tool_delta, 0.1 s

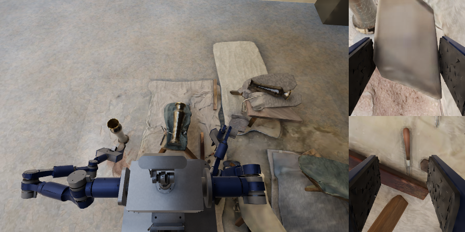R 295 1348 491, -2 100 -5, 42 -4 -91, 37. L -430 1288 449, 19 83 53, 96 -4 -29, 50. Camera 1502, -1 87 50, 100 1 0

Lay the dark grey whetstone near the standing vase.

R501500510500500498499 L490494504501499497460
